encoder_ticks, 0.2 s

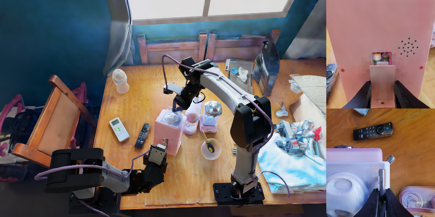R joints 26 111 102 -73 -30 -35, 320 -54 191, -12 50 -86, 87 -37 -33, 7. L joints -84 96 19 49 -57 -23, 172 7 104, 88 -39 -25, -41 -91 -2, 25. Camera -120 -10 861, 55 1 -83, -3 -100 -3
2339,3315,3206,1214,1709,1647,7,1092,3146,2267,2611,1400,1789,25

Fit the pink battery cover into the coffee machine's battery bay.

2343,3330,3196,1193,1680,1635,0,1089,3147,2266,2621,1388,1787,22
